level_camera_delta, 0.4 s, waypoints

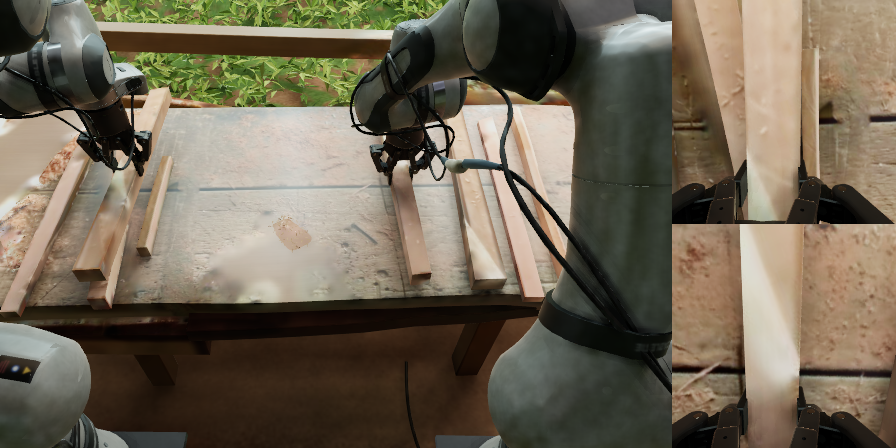R 153 757 792, 3 100 0, 100 -3 6, 42. L -415 710 758, 2 100 -1, 100 -2 1, 45. Camera 797, 1 75 66, 100 -2 0

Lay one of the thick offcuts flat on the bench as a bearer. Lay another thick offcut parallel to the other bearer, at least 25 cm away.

R527488487500503504460 L571481496501497503459
